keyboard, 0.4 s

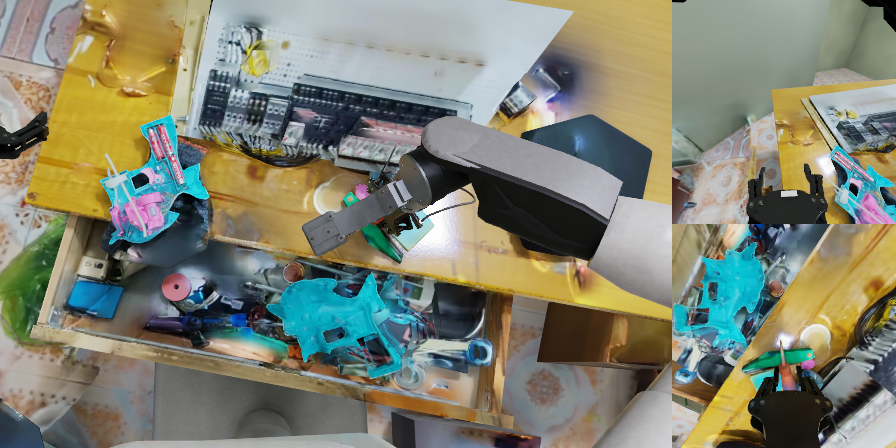R 166 824 219, -4 100 8, -44 -9 90, 30. L -326 726 306, 21 57 79, 96 1 -27, 70. Camera 966, 12 97 23, 99 -12 0

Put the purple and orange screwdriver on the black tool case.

R> x30
